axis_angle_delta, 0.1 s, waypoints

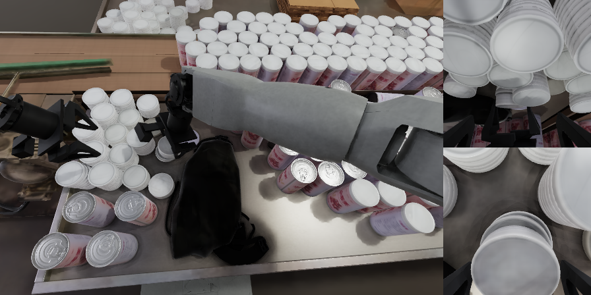R 540 35 28, -16 32 -93, 90 43 0, 79. L 510 202 125, 12 -46 -88, 97 25 0, 76. Camera 259 -60 550, 45 -9 -89, -8 -100 6

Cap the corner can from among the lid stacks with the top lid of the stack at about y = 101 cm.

right position: 0.0 0.0 -0.2; rotation: 0.26 -0.46 0.85 0.4
left position: 0.1 0.1 0.1; rotation: 0.12 -0.10 0.99 0.9; gripper: 7.7
